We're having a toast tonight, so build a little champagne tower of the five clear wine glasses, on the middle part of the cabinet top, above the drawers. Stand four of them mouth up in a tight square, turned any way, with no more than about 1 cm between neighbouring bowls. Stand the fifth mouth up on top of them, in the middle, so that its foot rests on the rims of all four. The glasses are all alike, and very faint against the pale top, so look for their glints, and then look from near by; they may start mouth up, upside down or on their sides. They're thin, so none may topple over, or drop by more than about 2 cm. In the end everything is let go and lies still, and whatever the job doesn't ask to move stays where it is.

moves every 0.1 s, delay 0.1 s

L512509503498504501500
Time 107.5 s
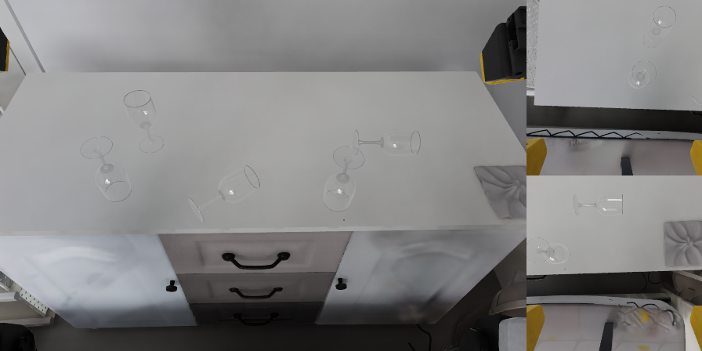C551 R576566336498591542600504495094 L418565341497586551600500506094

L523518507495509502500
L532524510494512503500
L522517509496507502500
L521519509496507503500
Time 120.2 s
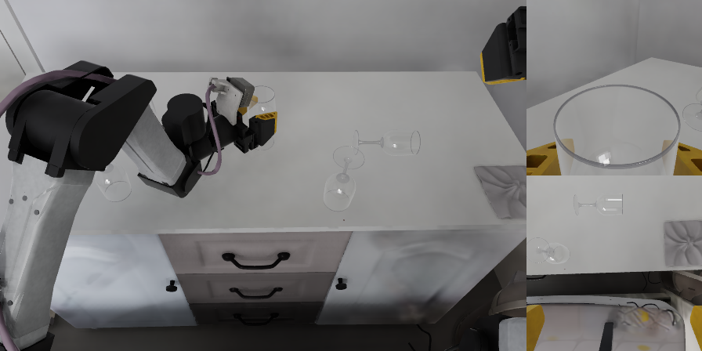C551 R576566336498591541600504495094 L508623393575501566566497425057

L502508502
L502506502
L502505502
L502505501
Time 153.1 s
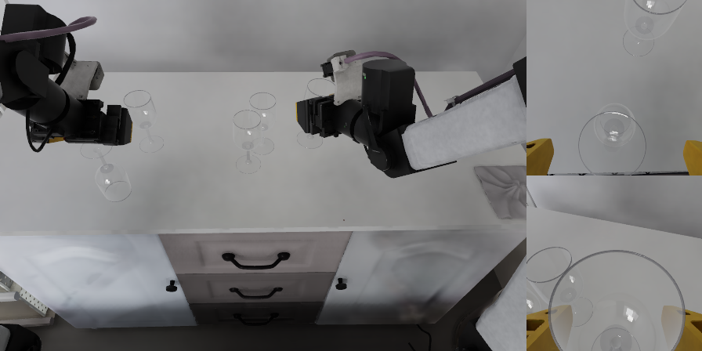C551 R523614379457540581590507544056 L433616365500587549600501500085

R490534497497493495500
R492529498497495497500
R492526499497496498500
R492526499497497498500
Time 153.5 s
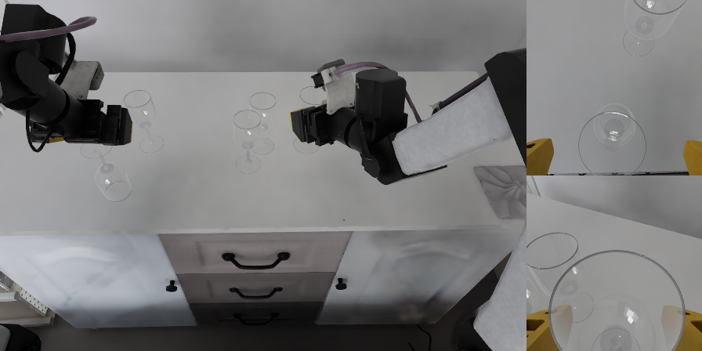C551 R521619378456541580588505547056 L433616365500587549600501500085

R492525500497497498500
R494523500497497498500
R497520501498498498500
R497515501
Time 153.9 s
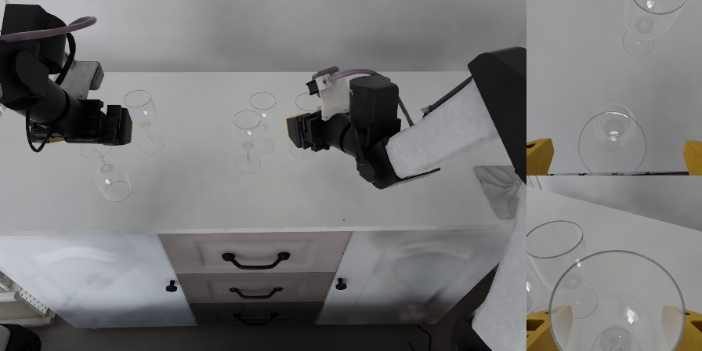C551 R520622378455542579588505548056 L433616365500587549600501500085

R498514501498498498500
R498515500497498498500
R498515500498498498500
R498512500
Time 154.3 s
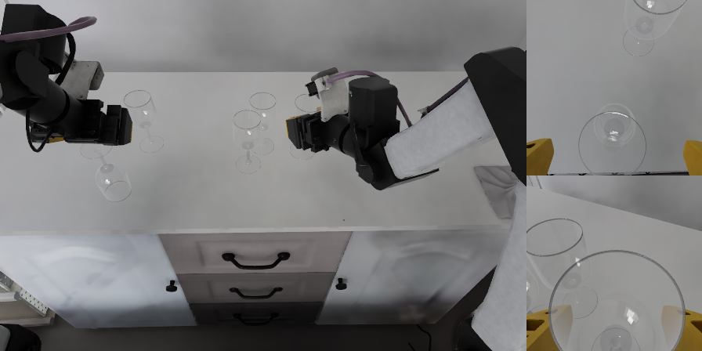C551 R520624378455543578588504548056 L433616365500587549600501500085

R498506501
R498500502
R498497502
R499497502
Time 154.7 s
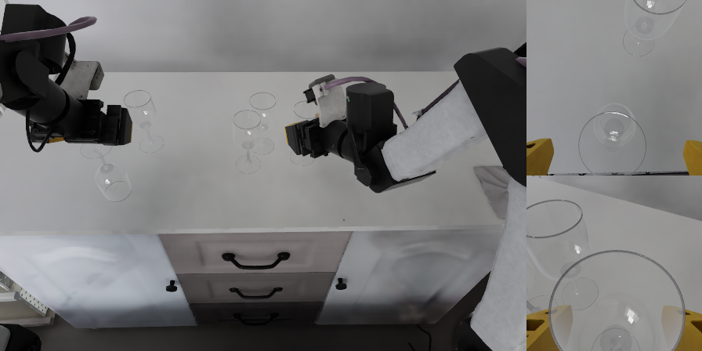C551 R519626378454545577587504549056 L433616365500587549600501500085

R499497502
R500497502
R500498502
hold
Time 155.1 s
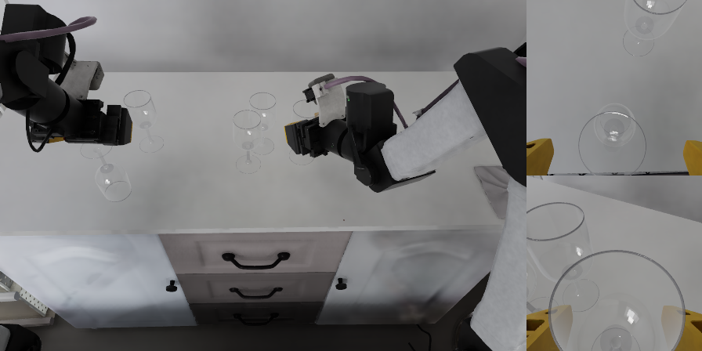C551 R519626378454544577587504550056 L433616365500587549600501500085

hold
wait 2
R497503501 L498508500
R494507502 L496516501
R492508502 L497523499499500499495
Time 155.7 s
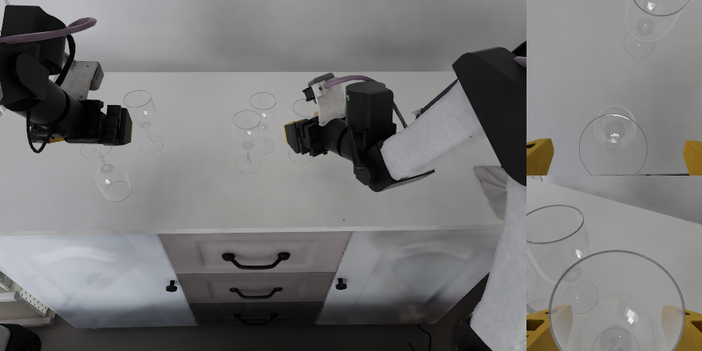C551 R519626379454543577587504550056 L433617366499586551600501500085

R492507501 L499525498498500499495
R494504501 L501523497497501499490
R495501503 L502514498498501499491
R494501503 L502507499498501499495
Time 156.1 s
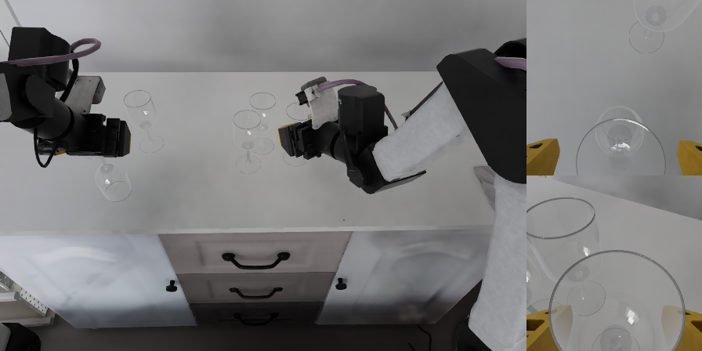C551 R516628379452544576586504552056 L432624365499587549600501501073

R494501503 L502503500
R494501503500503501500 L502502501
R495502503499504501500 L502502501
R495502504499504500500 L502502501
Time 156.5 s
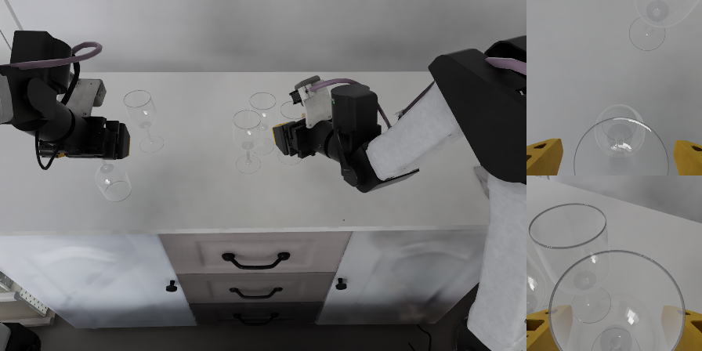C551 R513628380452543576585504552056 L432625365499587549600501501072

R497503503499504500500 L502501501
R500506502499503500500 L502500501
R502507501498503500500 L501499501
R502505501498503500500 L501498501
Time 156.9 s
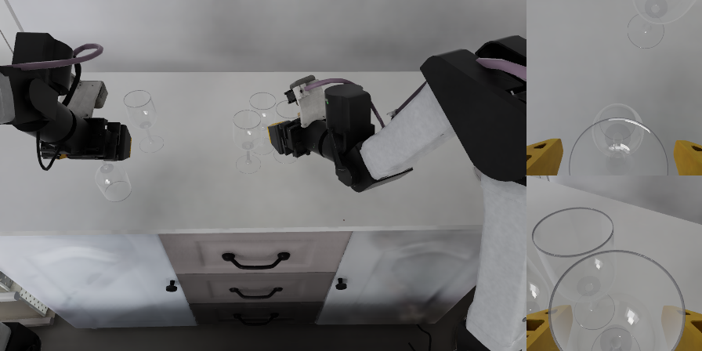C551 R511629380452543576585503552056 L432625365500588548600500500072

R502501501499503500500 L500498502
R502501501499503500500 L500498502
R503502501499503500500 L500498502
R502501501499503500500 L500498502
R502501500 L500497502
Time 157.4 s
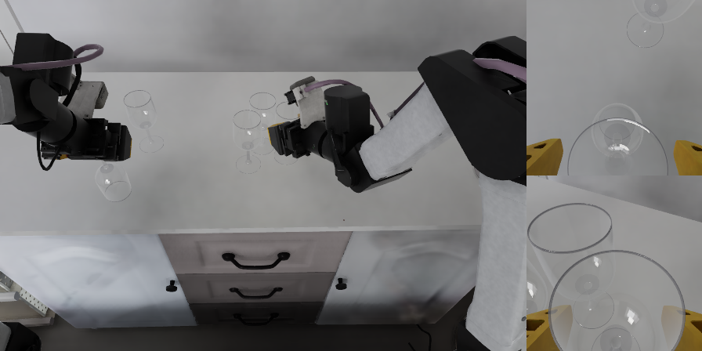C551 R512629381453543577586503551056 L432626365500588548600500500072

L500497502
L500498502
hold
hold
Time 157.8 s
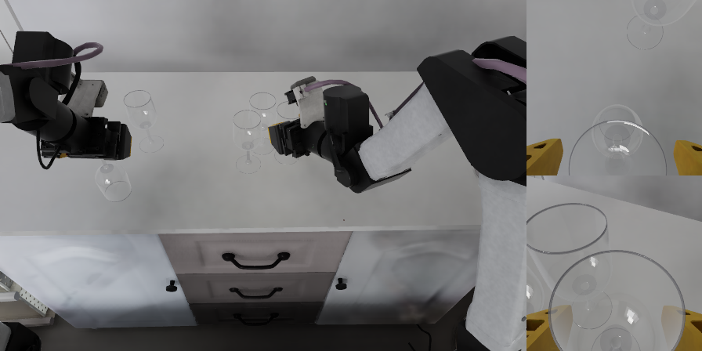C551 R512629381454543578587504549056 L432625365500588548600500500072

hold
hold
R500500500500500500520 L500499500501500500495
R500500500500500500520 L500500500501500500495
R500500500500500500511 L500500500500500500490
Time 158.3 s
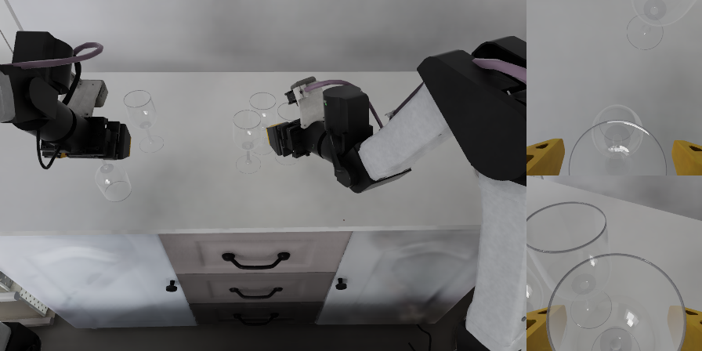C551 R512629381454543577587504549075 L432625365500588548600500500068

L500500500500500500490
L500500500501500500490
L500500500500500500490
L500500499500500500490
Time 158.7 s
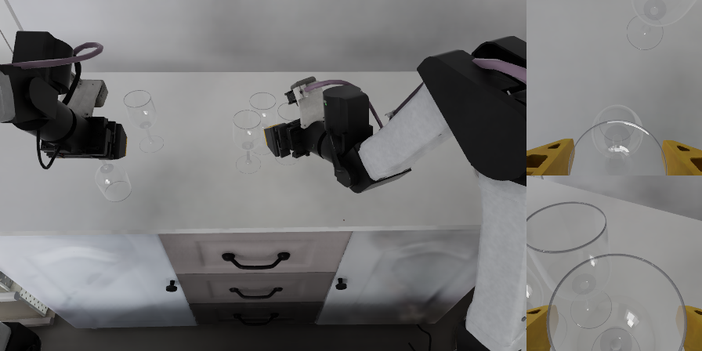C551 R512629381454543577587504549075 L432625366500587549600500500053

L500500499500500500490
L500500499500500500495
L500500499500500500495
R507494488500500500506 L502487500500500499495
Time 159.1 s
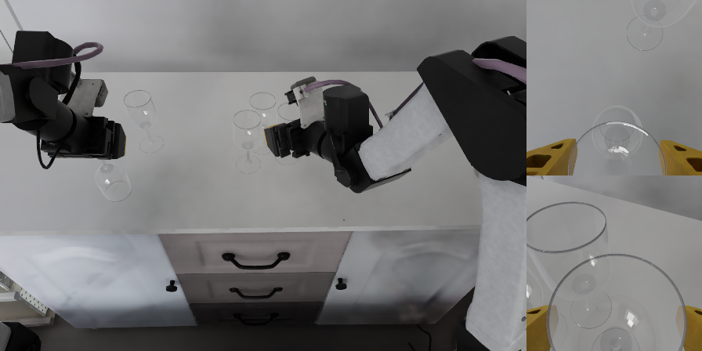C551 R512629381454543577587504549075 L432625366500587549600500500053

R514488476500500500506 L504473500500500498505
R516486473 L504469502
R516482476500500502505 L514460510505500493500
R516485478498499504505 L523457512505500488500
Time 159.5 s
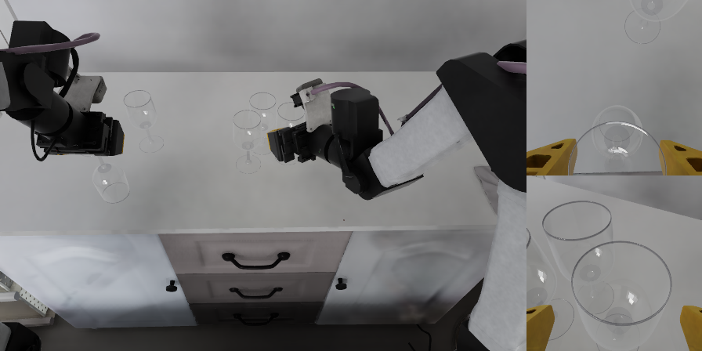C551 R515624374454543578587504549084 L433619365503589545600497500053

R517489478496499504500 L528457512505499485500
R515489484494499508500 L533457512505498483500
R513488490492499511500 L538458510504499481500
R511488492491498513500 L539458509503499480500
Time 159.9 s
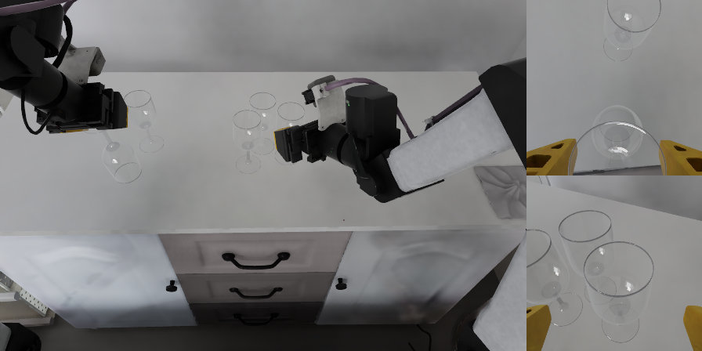C551 R518620371452544576587511549085 L440609368513587547599485501053

R510487494490497515500 L539459509502499479500
R508484496490497517500 L540460509501499478500
R506481498491497517500 L540464509500499479500
R504475500491497519500 L542468508499499478500
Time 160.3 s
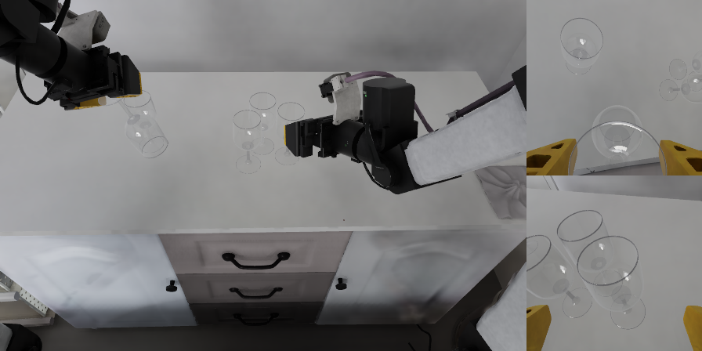C551 R521619369446547570584528546085 L450596372529581550594466501053

R504470501491497520500 L543471508498500476500
R504473501493497518500 L536477505498500479500
R505472501492496519500 L537479505498500477500
R506473500490496521500 L540478507498500475500
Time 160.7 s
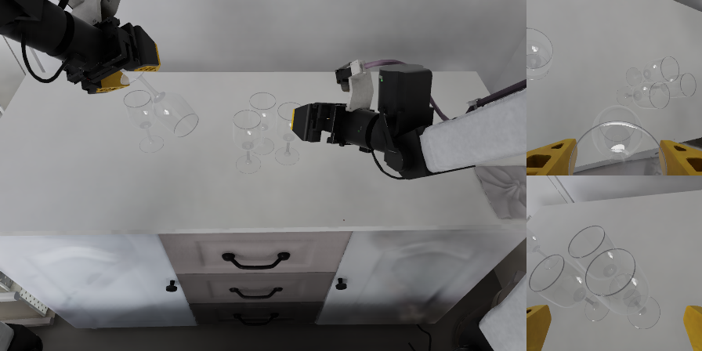C551 R523613370438544565578547542085 L459589374543574551586449502053

R507469500489496523500 L543481508498500472500
R506466500488496524500 L543486506497501470500
R506466499487496525500 L541493502495501470500
R507466498487495525500 L540506496491502470500
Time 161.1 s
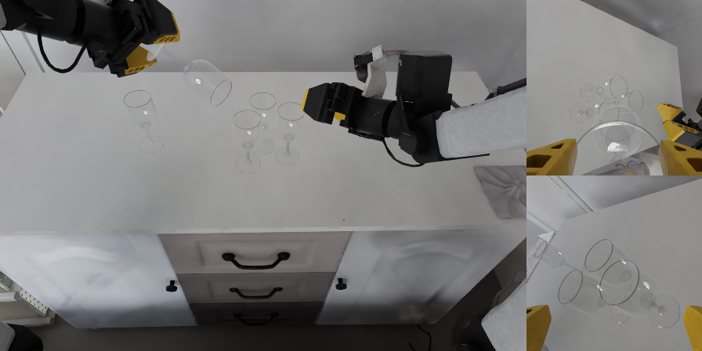C551 R526606372430538560565568534085 L470580380561556556569428497053

R507467497487495525500 L540509494489502470500
R507467497486495525500 L539510494488503470500
R507468497486495525500 L538511495488503471500
R508468498486495525500 L537513495487503471500
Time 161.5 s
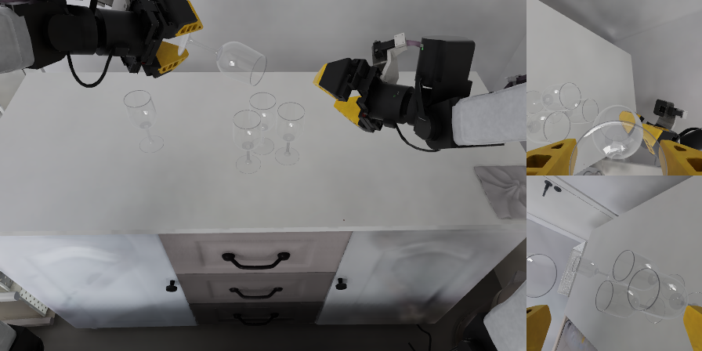C551 R529598373421528555546585523085 L480577383575534557545411493053

R509469498485495524500 L536514495486503472500
R509472498484495524500 L535515495484504472500
R509475498484495524500 L531520496484504472500
R510478498482495524500 L527526496484503472500
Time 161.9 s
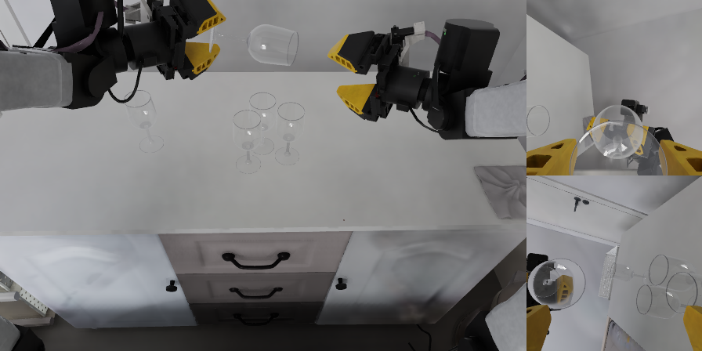C551 R533587375415513551524596515085 L490575384584508554517402489053

R508484498480495523500 L518527495483503481500
R507486499480495522500 L510525496482502490500
R505493499484496516500 L505513496488501495500
R501499499487497510500 L504505496494500497500
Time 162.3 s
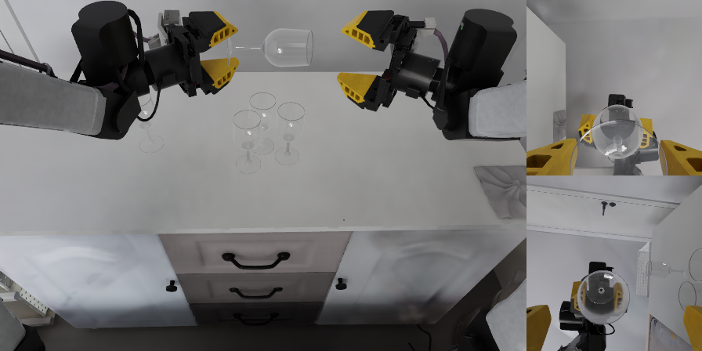C551 R534581375412501547501600500085 L493581384585502552502400500053

R497502499492498505500 L504506496496500498500
R495502500496499502500 L504506496496500499500
R495501501 L504505497497501500500
R492501500500499501500 L503503498
